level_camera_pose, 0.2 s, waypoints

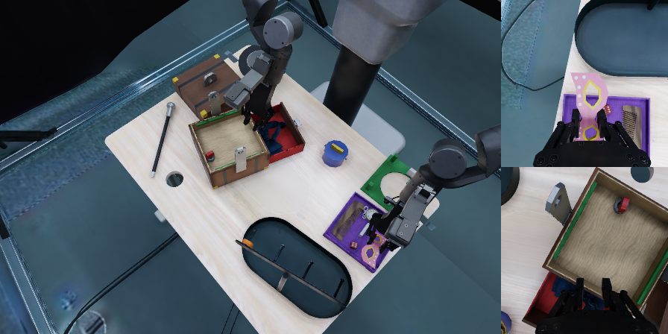R 5 735 491, -26 93 -27, -79 -5 61, 23. L 295 786 188, -32 84 -44, -79 2 61, 22. Camera 879, 0 90 45, 100 0 0
R501684373474593473421495561023 L574697297468584456421502561022

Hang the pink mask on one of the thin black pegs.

R495684370470591472425496566022 L570694295462575446420502560000
